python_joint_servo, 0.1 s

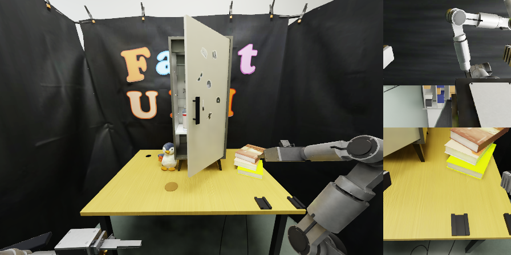R joints 165 -98 -74 -112 -15 124 -22, 615 -341 333, 87 -1 -50, -1 -100 0, 92. L joints -83 -65 93 -134 -105 69 -34, 359 147 175, 4 -100 -1, 0 -1 100, 92. Torso joints 474. Base. Head 0 13. Camera 123 -1 589, 97 1 -24, 0 -100 -1
right.servo_j([2.887, -1.709, -1.293, -1.963, -0.259, 2.168, -0.380])
right.gripper.move(0.092)
left.servo_j([-1.454, -1.138, 1.631, -2.339, -1.825, 1.205, -0.601])
left.gripper.move(0.092)
torso.move(0.474)
base.move(0.000, 0.000, 0.000)
head.move(0.000, 0.234)

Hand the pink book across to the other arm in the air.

base.move(0.007, -0.006, 0.004)
